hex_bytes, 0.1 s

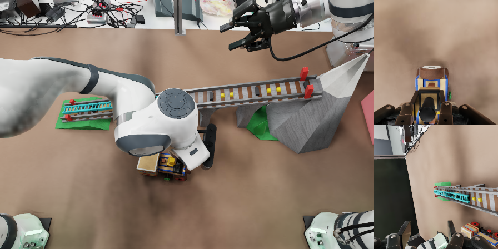R 124 433 483, -84 55 6, 53 83 -15, 58. L 2 704 224, 4 100 0, -15 1 -99, 31. Camera 847, 2 89 45, 100 -3 0

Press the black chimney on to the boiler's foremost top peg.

800800800800800800587800800800800800800FFF
